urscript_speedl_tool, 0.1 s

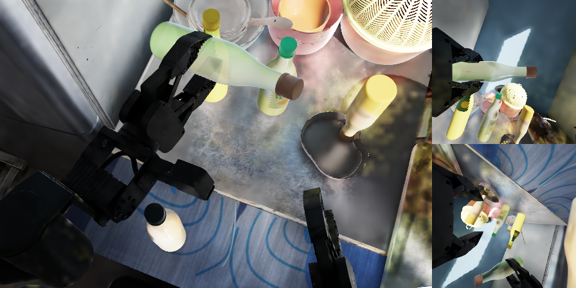R 163 685 154, -5 24 97, -41 -89 20, 87. L -12 531 332, 56 -2 83, 30 94 -18, 47. Camera 850, 0 94 34, 100 0 0

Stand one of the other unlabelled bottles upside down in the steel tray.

speedl(in_tool([0.080, -0.015, -0.044, 0.08, 0.33, 0.65]), a=5) # right
rq_move(38) # right
speedl(in_tool([0.073, -0.017, 0.028, -0.01, 0.26, 0.70]), a=5) # left
rq_move(252) # left
